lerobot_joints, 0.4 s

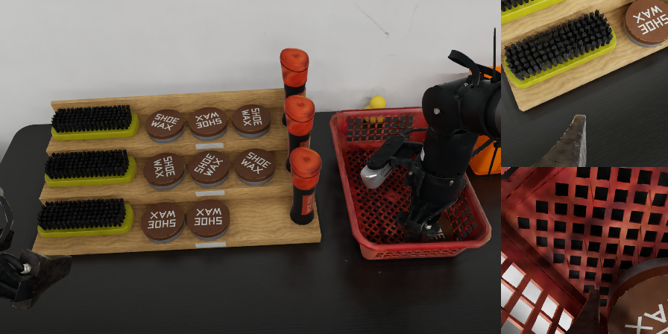R joints 16 114 -78 -3 61 -33, 349 -214 24, -8 -7 -99, 77 -64 -2, 76. L joints 26 57 -37 -41 53 68, 246 291 163, 56 -28 -78, -44 -90 1, 82. Camera 0 34 569, 66 2 -75, -3 -100 -4
{"right_j1.pos": 16.2, "right_j2.pos": 114.4, "right_j3.pos": -77.6, "right_j4.pos": -3.2, "right_j5.pos": 61.3, "right_j6.pos": -33.2, "right_grip.pos": 76, "left_j1.pos": 26.0, "left_j2.pos": 56.8, "left_j3.pos": -36.7, "left_j4.pos": -41.1, "left_j5.pos": 53.0, "left_j6.pos": 67.6, "left_grip.pos": 82}

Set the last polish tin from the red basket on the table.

{"right_j1.pos": 16.2, "right_j2.pos": 114.3, "right_j3.pos": -76.5, "right_j4.pos": -3.4, "right_j5.pos": 60.5, "right_j6.pos": -33.2, "right_grip.pos": 74, "left_j1.pos": 26.0, "left_j2.pos": 56.8, "left_j3.pos": -36.7, "left_j4.pos": -41.1, "left_j5.pos": 53.0, "left_j6.pos": 67.6, "left_grip.pos": 83}
